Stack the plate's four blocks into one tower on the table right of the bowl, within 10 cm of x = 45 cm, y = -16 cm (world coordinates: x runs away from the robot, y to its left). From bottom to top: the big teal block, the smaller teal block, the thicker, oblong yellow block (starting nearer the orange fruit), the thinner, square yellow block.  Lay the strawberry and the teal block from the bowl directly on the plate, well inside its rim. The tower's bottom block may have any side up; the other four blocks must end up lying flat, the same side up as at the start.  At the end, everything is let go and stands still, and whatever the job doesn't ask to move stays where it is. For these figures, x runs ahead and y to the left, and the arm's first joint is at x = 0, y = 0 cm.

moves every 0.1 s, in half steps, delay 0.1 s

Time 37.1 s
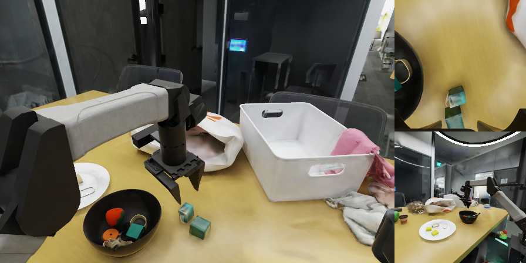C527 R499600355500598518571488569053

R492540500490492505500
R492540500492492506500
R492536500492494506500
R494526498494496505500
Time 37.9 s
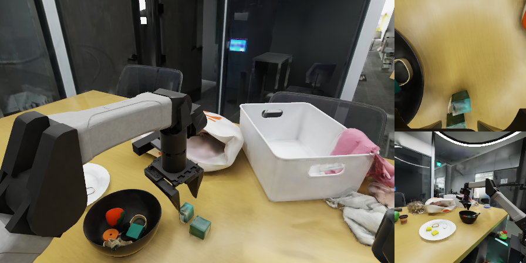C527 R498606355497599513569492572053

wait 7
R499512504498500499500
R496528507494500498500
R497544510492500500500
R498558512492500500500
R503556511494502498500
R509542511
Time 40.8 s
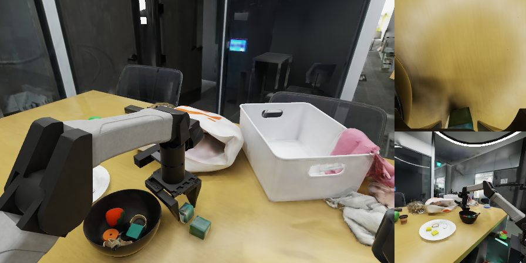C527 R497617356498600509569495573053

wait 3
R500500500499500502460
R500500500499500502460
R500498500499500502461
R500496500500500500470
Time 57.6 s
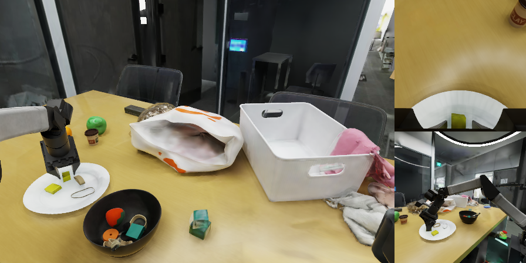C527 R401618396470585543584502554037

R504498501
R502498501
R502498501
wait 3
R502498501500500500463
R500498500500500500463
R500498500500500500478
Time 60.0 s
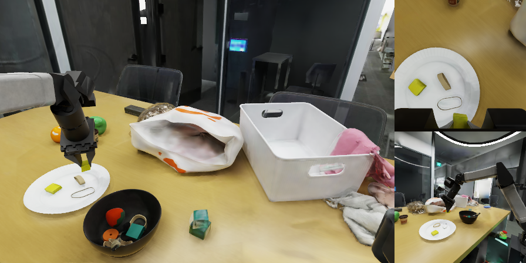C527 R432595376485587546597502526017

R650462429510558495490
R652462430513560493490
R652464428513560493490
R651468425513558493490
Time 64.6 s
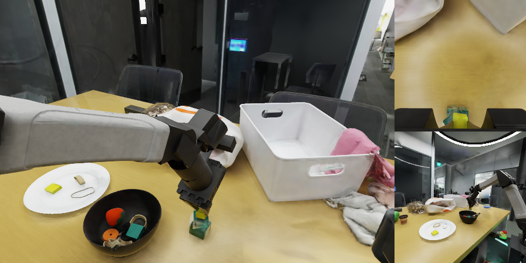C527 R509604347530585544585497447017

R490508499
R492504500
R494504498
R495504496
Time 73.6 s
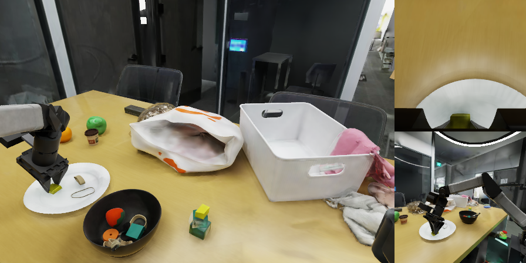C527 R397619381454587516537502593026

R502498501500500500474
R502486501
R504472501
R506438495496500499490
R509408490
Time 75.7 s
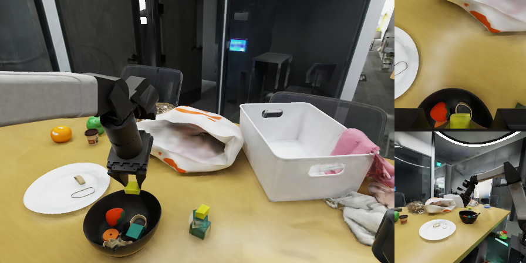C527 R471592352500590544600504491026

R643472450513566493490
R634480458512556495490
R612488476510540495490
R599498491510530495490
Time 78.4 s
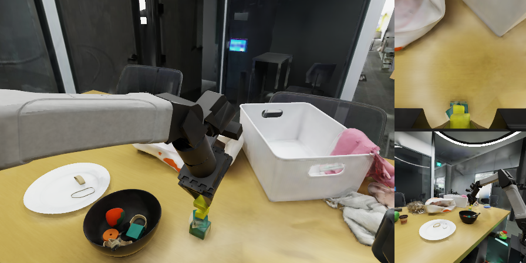C527 R509596346525586544584503446026

R493534510
R490536505
R485542500494496505490
R482544497494496506490
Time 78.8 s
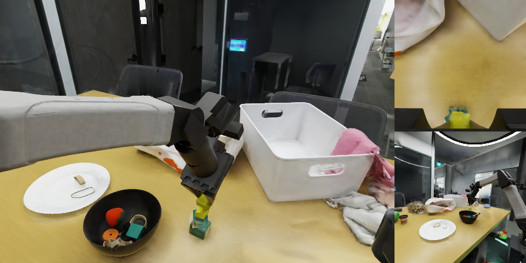C527 R510596348527585546584502446026

R480542496492498506490
R482540497492498506490
R482538497492498506490
R482536497494496506490
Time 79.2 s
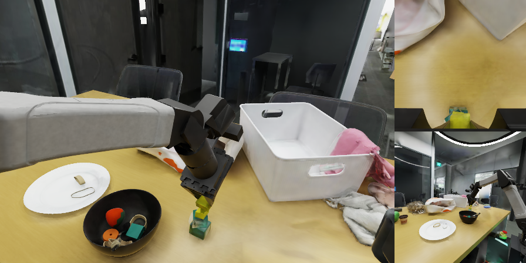C527 R510597348527585546584502446026

R482538497494496506490
R484532497494498506490
R490522497494498505490
R496510499
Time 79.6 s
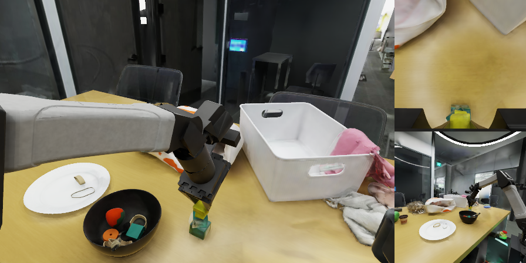C527 R508601348525586544585503447026

R496504499
R497504497
R496504499
R498504499
R498504499
R498504499
R498502499
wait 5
R498502499500500500522
R498500499500500500522
R498500499500500500521
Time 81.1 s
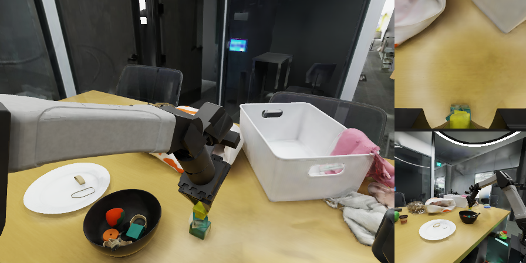C527 R508602348525587543585502447036

R499496497
R503488497
R504488495
R504488495
R503488497
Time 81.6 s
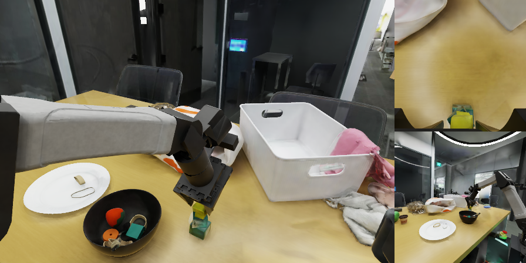C527 R507603348523588542585503447048

R503470497
R501452496
R495418490503498499500
R492382487503496499500
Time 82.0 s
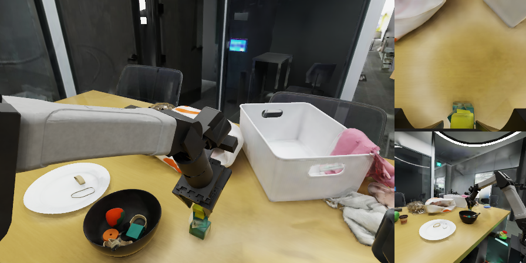C527 R506604347522589541585503447048

R481370488506470494500
R465380485507444490500
R449420476505420491500
R444452476503406490500
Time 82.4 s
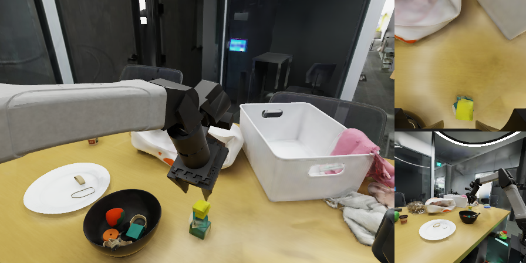C527 R504590346518588545592501460048

R446476479503400490500
R444492476500398492500
R446498477500396494500
R448498478502396492500
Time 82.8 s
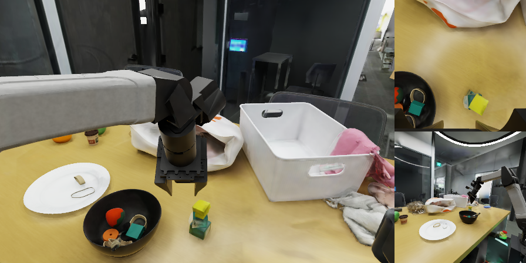C527 R496587343499588548600498505048

R450498480502396492500
R452500481504398493500
R454504486504398493500
R455508490504396493500
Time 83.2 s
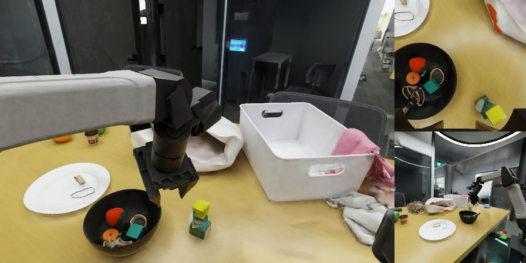C527 R489589339479588542586496551048

R457518497505398491500
R455528503505400491500
R451546510504420495500
R450560512501440498500
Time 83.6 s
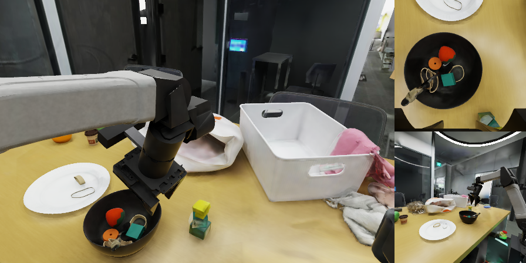C527 R484590337467589531553491584048

R458564508497464503500
R476550511497480501500
R497530518503490497500
R507520517506494495500
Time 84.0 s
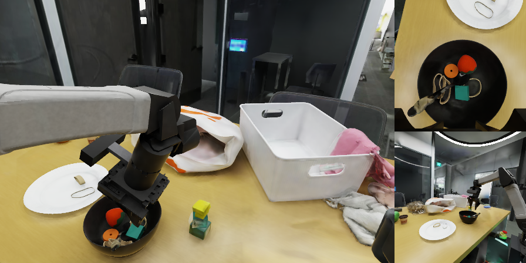C527 R476597336459589521537495593048

R510516516504496495500
R508514515503496497500
R508512515503496497500
R508512515503496497500
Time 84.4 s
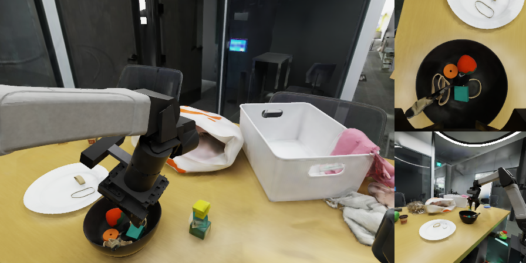C527 R476598336459589521536494593048

R507512513
R505508510
R505504506
hold
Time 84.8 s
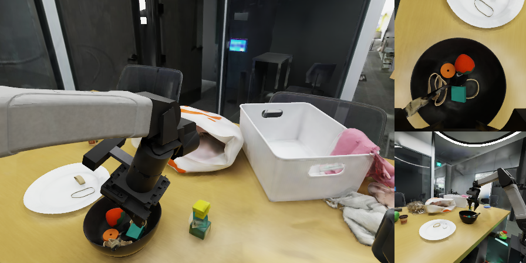C527 R476600338459589522535493593048

hold
hold
hold
hold
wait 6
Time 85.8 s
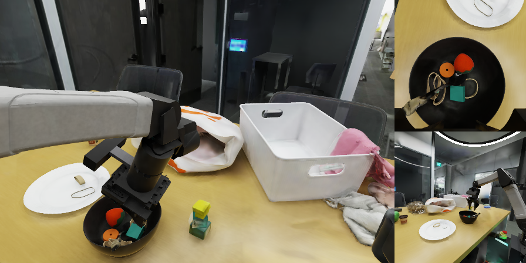C527 R477600338460589522535493594048

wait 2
R489510503501500498493
R477518506499498497493
R465540512498496493500
R455554517499496489500
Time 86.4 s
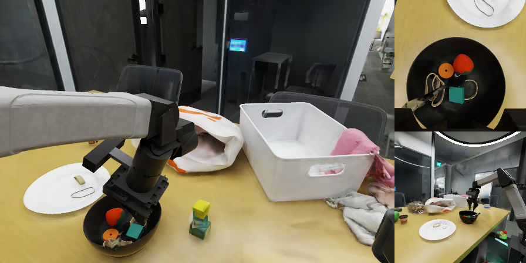C527 R475602339460589521533493594040

R468556515501498490500
R486544517505502489500
R503526516509506490500
R508522509506508494500
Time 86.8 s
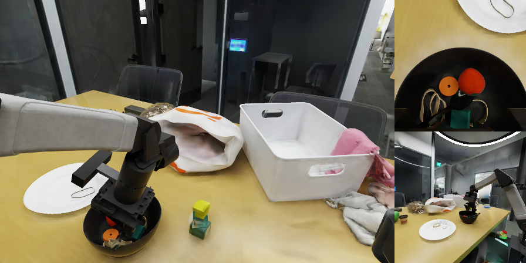C527 R468612341461591516527495596041

R504518501503506497500
R501516498501506498500
R498516493
R495518490497506501500
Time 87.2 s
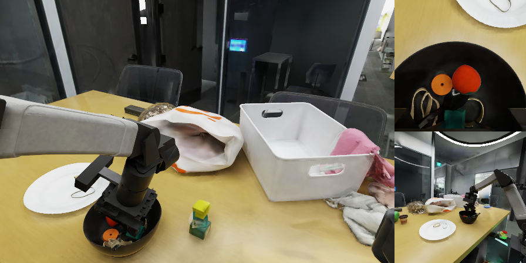C527 R470614343464591519528491596041

R493516489497506501500
R493516489497506503500
R493514489497504501500
R494512492
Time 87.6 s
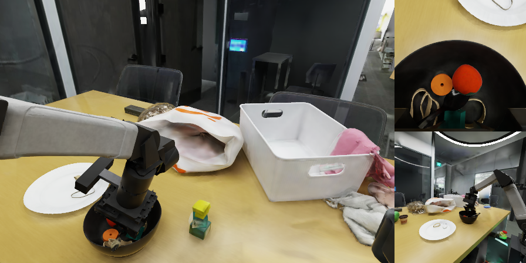C527 R470615343464591519528491595041

R494510492
R494510492
R494510492
R496508492
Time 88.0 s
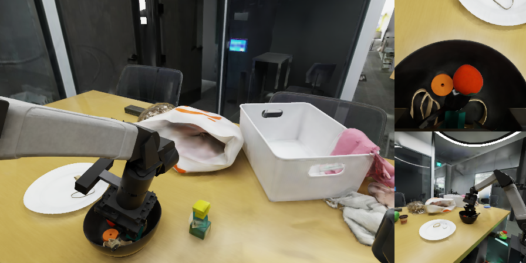C527 R469616342464591519529492595041

R497502497
hold
R500494500
R498494499
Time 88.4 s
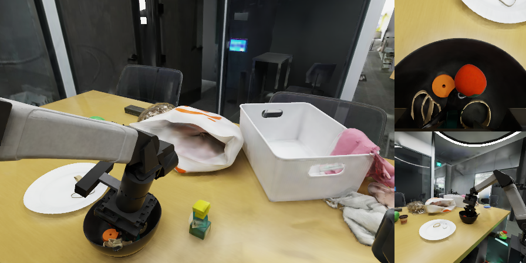C527 R469617342464591519530492595041

R498494499
R498494499
R499494497
R499494497
R501496498
R501496498
R499488497497504501500
R499484497497508503500
R496482492492516504500
R494478492492520504500
R497478495495516503500
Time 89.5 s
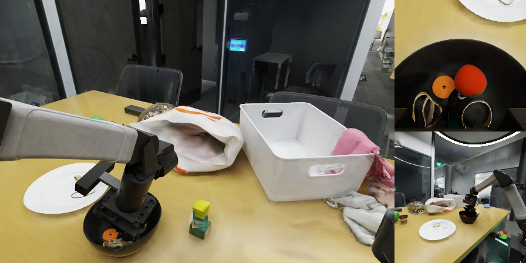C527 R469617341464591518534495594041

R498478499497510501500
R499480502
R501482503
R501482504
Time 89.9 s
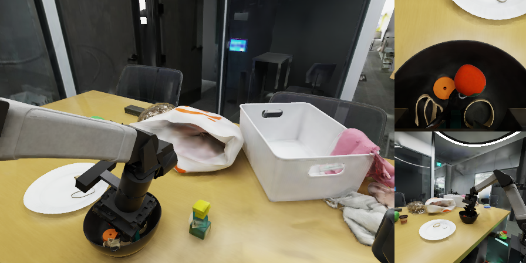C527 R468617340463591518539497592041

R503482505
R503484505
R503488505
R501492503
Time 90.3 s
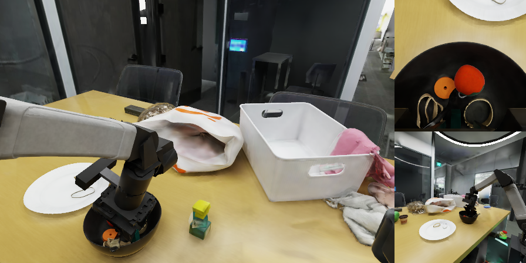C527 R468615340463591518540497592041

hold
hold
hold
hold
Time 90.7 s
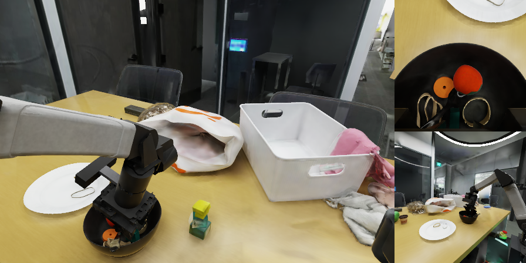C527 R468614340464591519540497592041

hold
hold
hold
R499502496501500498460
R499502489501500498460
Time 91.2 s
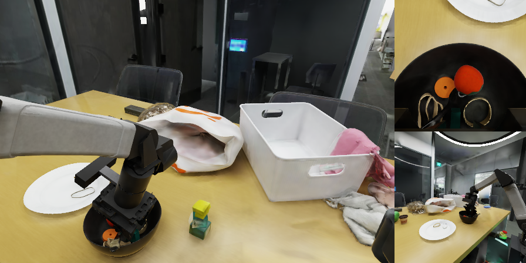C527 R468614340463591518540497592034

R499502489500500500473
R497506489500500500490
R497512489497500501491
R497514489497500501491
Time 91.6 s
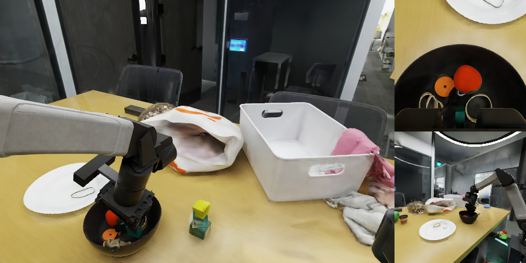C527 R468613340464591519540496592009

R497514489
R497514489
R499512491
R503506499
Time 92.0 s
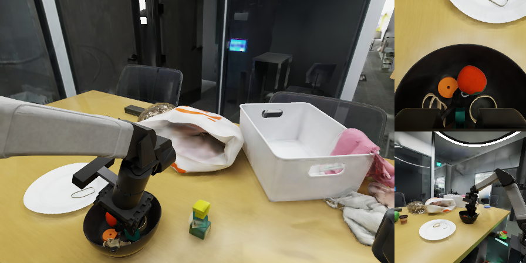C527 R468614339463591518540498592009

R503502503
R503502503
R503502503
R503502503
R503502503
R503502503
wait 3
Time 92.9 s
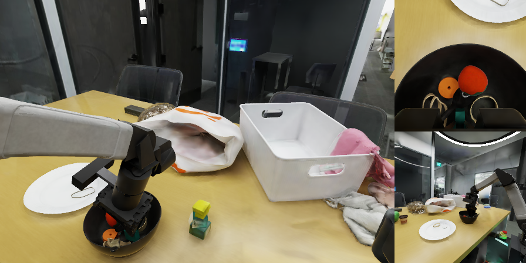C527 R468614339464591518540497592009

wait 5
R501494498
R501486498
R502470492
R504454489497500503491
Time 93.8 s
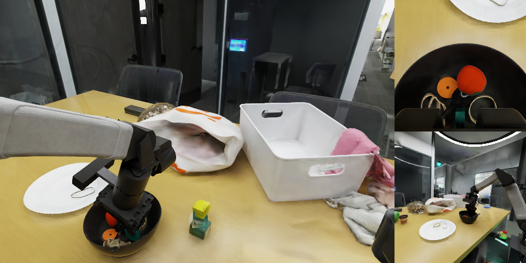C527 R468614339464591519539497592009

R505428485
R509406484495502503491
R497396491497508503491
R482392497497512503491
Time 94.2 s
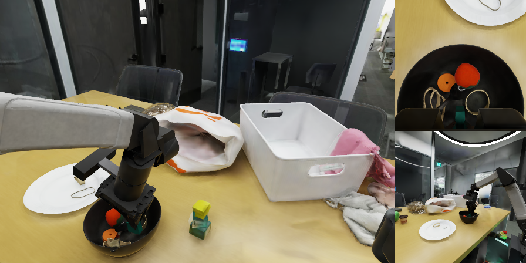C527 R470607340465592519539496592009

R444414512496524505491
R412434527494536506491
R373456544493548508491
R361468557495558509491
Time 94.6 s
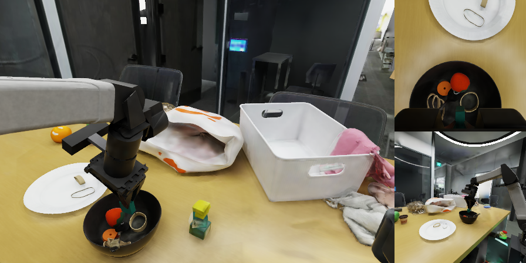C527 R463595344467592522547495588009

R359478563497572510491
R363486564499584510491
R360494567499590510491
R357498571500594508491
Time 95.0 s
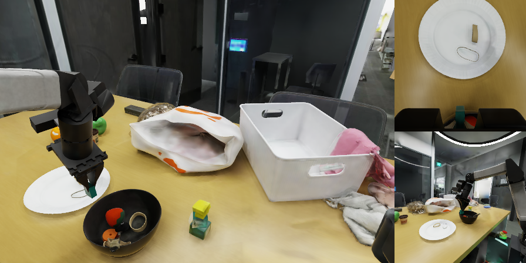C527 R439593354472592528567498574009

R355508575501590509491
R359522578501588511491
R377546579501576509491
R393568574500566508491
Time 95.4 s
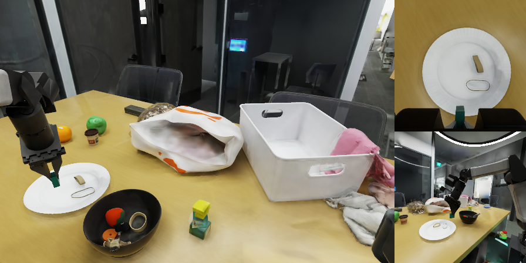C527 R413594364481591537588499547009

R427578553498550506491
R452578540500538506491
R475566528501526504491
R488560517499516504491
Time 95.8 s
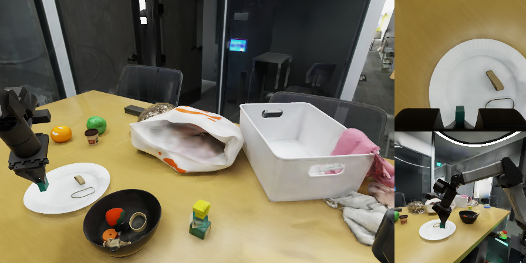C527 R401604370488591540596500530009

R494560505495510503491
R497560497491508501491
R497554495491508501491
R497548495491506501491
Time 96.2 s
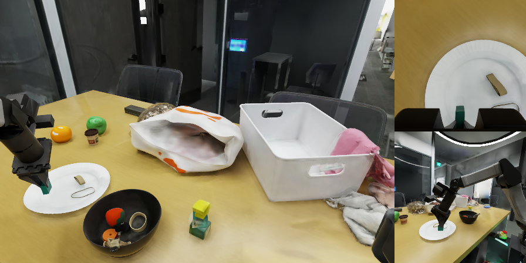C527 R400609372489590543597500526009

R497544495491506501491
R498542493491506501491
R499540491489506501491
R499538489489506501491
